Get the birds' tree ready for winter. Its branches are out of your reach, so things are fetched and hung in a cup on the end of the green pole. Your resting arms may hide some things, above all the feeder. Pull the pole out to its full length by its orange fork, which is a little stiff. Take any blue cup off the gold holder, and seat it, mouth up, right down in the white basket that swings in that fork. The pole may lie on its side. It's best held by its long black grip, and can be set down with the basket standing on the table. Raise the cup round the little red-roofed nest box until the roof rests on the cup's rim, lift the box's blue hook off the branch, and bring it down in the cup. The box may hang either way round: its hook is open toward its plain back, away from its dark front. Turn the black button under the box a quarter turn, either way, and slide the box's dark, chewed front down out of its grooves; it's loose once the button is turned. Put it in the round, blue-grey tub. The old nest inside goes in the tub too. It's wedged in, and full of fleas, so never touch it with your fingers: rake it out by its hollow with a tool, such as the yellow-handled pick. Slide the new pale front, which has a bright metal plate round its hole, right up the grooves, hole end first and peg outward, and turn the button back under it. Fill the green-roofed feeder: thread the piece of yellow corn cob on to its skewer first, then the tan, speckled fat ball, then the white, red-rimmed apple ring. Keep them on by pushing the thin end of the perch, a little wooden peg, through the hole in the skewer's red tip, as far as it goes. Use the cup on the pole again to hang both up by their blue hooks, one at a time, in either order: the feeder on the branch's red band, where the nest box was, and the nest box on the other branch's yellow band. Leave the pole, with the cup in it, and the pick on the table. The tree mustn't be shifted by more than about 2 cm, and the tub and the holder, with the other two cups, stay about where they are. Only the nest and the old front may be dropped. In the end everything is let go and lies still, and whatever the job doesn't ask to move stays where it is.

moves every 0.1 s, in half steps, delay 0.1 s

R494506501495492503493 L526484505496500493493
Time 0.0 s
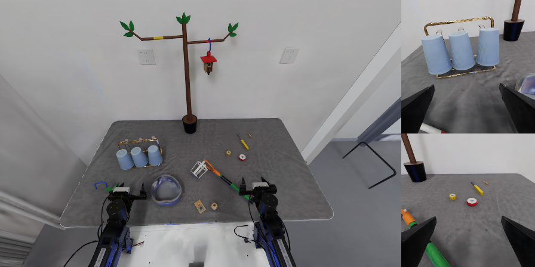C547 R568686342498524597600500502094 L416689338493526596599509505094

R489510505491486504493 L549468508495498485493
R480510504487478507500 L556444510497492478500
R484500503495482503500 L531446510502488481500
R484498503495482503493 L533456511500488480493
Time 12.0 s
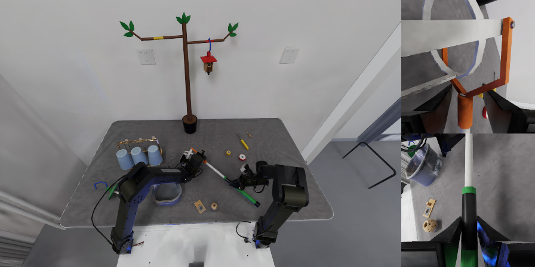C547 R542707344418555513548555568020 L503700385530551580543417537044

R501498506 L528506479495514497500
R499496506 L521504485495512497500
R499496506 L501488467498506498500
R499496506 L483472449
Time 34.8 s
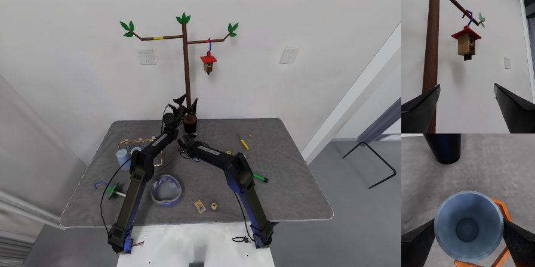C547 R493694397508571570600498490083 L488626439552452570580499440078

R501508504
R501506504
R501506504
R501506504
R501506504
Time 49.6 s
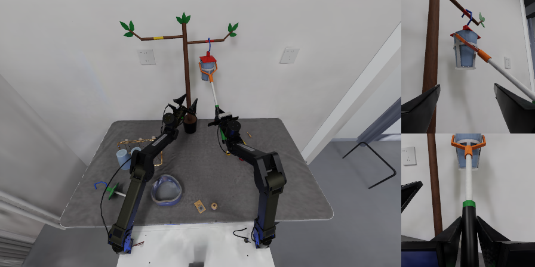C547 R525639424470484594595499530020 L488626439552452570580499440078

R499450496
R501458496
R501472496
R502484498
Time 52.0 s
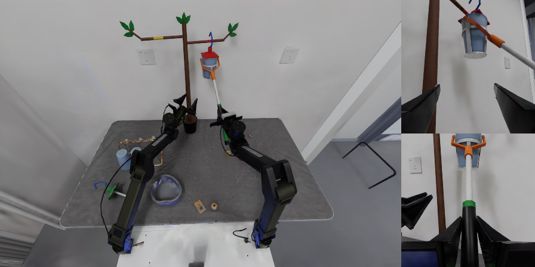C547 R527631414470483594595499530020 L488626439552452570580499440078

R504508481
R503508493
R502510500
R502512500
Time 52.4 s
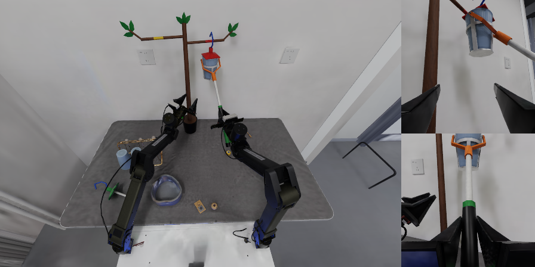C547 R528630410470482594595499531020 L488626439552452570580499440078

R502528500
R502546498
R502558498
R502564500
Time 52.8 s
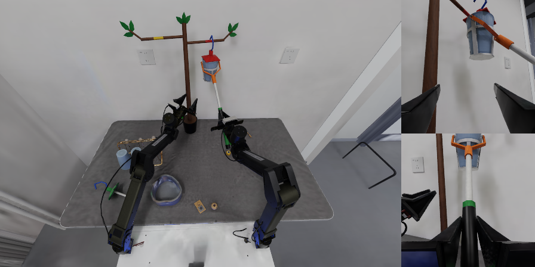C547 R528635410470482594595499531020 L488626439552452570580499440078

R502570502
R502576502
R505572493496498499490 L495482479495500503500
R507564484493496497490 L488464455492502508500
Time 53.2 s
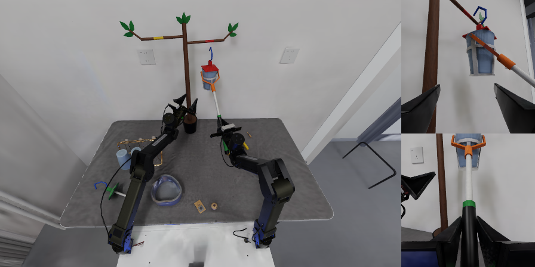C547 R528647409470483594595499531020 L488627439553453571580499440078

R510554479496494499490 L485436440494502510500
R511548467493488497490 L483426432494502510491
R515548456489484496490 L484444436488502513491
R514546454487484497490 L485458442487504513494
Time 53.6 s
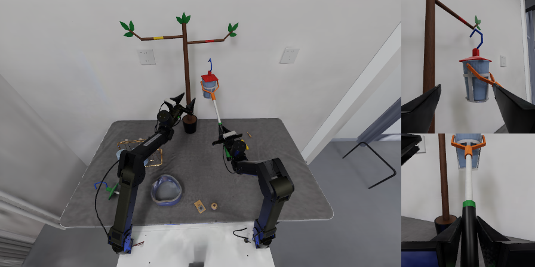C547 R531657404466488593594498534020 L485618428556461573579499439073

R518550451487482497490 L488474437483504518491
R519556447485482495490 L489488433478504521492
R515544456487484495490 L494496446482504518495
R513544456487484495490 L498514453482504518491
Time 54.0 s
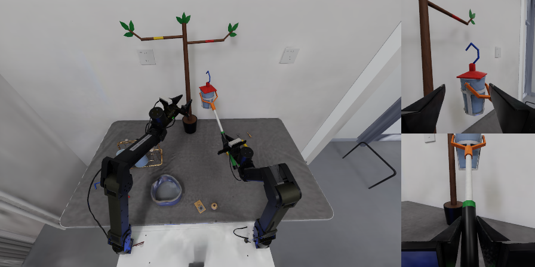C547 R535665395456496590590499544020 L483614417561476575578500437063

R518552451486482493490 L500540455478504521491
R514548460487486495490 L500532463481504516495
R514550460486486493490 L502534463483506516493
R516552453484482491490 L504546460480506521493
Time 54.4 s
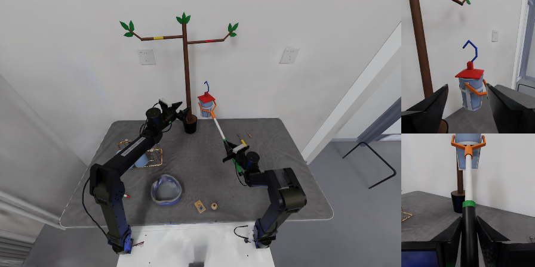C547 R538671388449503586586499551020 L482620410564493576576500436054

R512548461486484493490 L503538469483504518495
R508550463484486493490 L506542472485504516493
R512550463486486493490 L508552472485504516494
R512550461486484493490 L509554474485504516500
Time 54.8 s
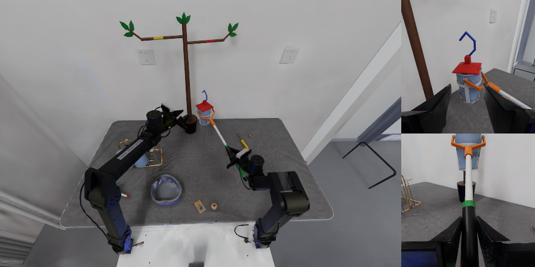C547 R541677381442510581581499558020 L482631405566510574575500434045

R510552461484484491490 L510554481487504515500
R508552461484484491490 L510556488490504512500
R507552459484484491490 L510562492490504512500
R507554459484482491490 L514568499490504512500
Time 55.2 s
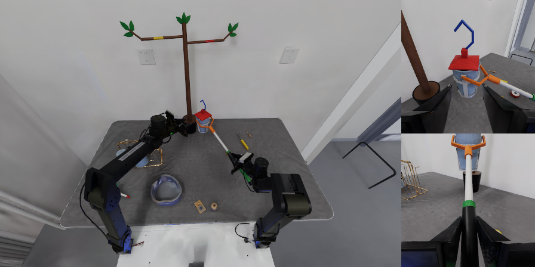C547 R544684376437518576577498564020 L484643402567524570573500431044

R505554458484482493490 L515568505492502510500
R503554458484482493490 L516566507494502510500
R500558461485484495490 L515562511495502507500
R497562466485486497490 L515560513497502507500
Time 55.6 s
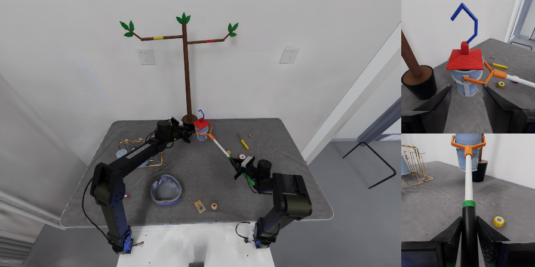C547 R547690371434525571572496569020 L487659402566535566571499430044

R495560468485486499490 L515556513497500507500
R492540475488488501490 L510530508
R491532477490490502490 L510522508500500502500
R489534478491490504490 L508520510
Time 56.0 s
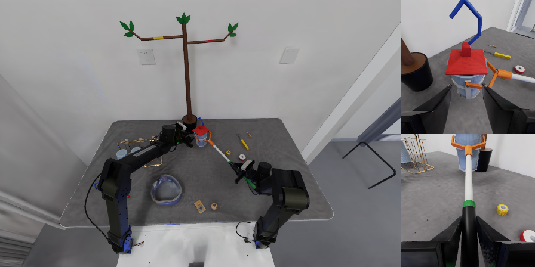C547 R548698369433531568570496571020 L489670404565541564571499430044

R489536480491492506490 L510526510500502502500
R489532480493492506490 L510518508
R487526480493492506490 L508510508502500502500
R487522478493492506490 L508502508
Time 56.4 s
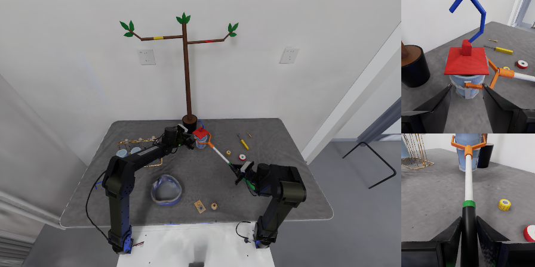C547 R548702369433531567570496571020 L490677405564544563571498429044

R489522478491492506490 L506500509504500501500
R489524478491492506490 L506498509
R489526476485492499490 L506492507
R491528475480492492490 L505486505
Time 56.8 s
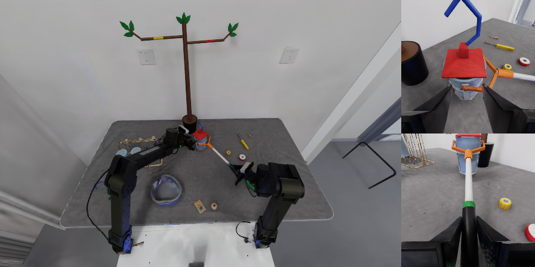C547 R548704369433532567570496571020 L491680405564545562571498429044

R493530477477494491490 L503482505
R493528477481494496490 L503482505
R491522475484494503490 L503482505
R489520476487494505490 L503482505
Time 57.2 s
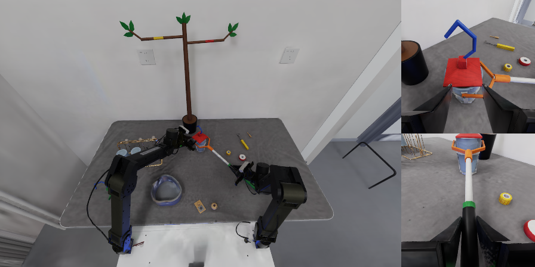C547 R549705369435539566569494572020 L491680405564545563571498429044

R489520476487494505490 L503486503
R489520476487494505490 L500490502
R489520476487494505490 L500494502
R489518478487494507490 L500494500
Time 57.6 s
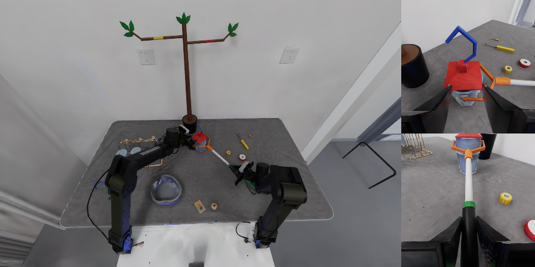C547 R548705369435539565569495572020 L491679406564544563570499429044

R492516481491496504490 L500496500
R495510487493498504490
R499506494
R499504496
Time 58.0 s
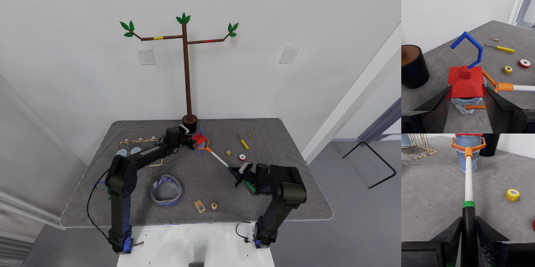C547 R547707367433540562568499574020 L492679406564543563570499429044

R499504496
R499504496
R499504496
R500504498
R500504498
R500504498
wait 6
L511506512500500500494
L522512526502498500494
L529522529502498500495
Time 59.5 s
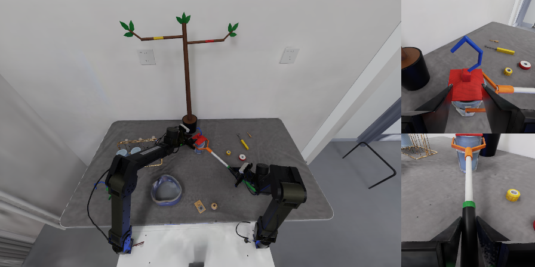C547 R547707367433540562567499574020 L493678407564542564570500429040

L524526525
L517518523500498498500
L509510514
L508512510500496498500
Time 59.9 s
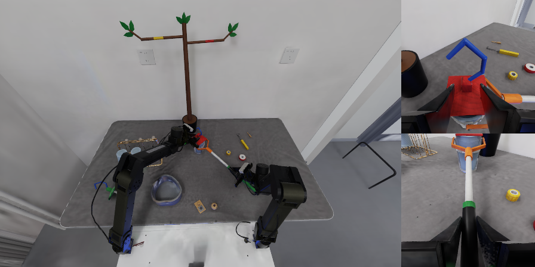C547 R547707367433540562567499574020 L497681412564541565571501429037

L511512512
L511514514
L509514514
L509514512500498500500
